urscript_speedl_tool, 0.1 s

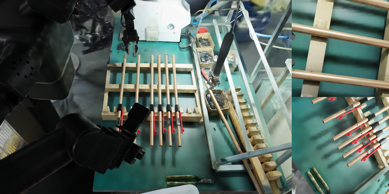R -35 706 313, 23 91 35, 84 0 -54, 29. L -83 924 1018, 3 97 -25, -99 0 -15, 28. Camera 1039, 0 80 60, 100 0 0

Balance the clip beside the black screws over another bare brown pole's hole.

speedl(in_tool([0.000, 0.000, 0.000, 0.00, 0.00, 0.00]), a=5) # right
rq_move(184) # right
speedl(in_tool([-0.138, -0.045, -0.026, 0.05, -0.10, -0.06]), a=5) # left
rq_move(183) # left
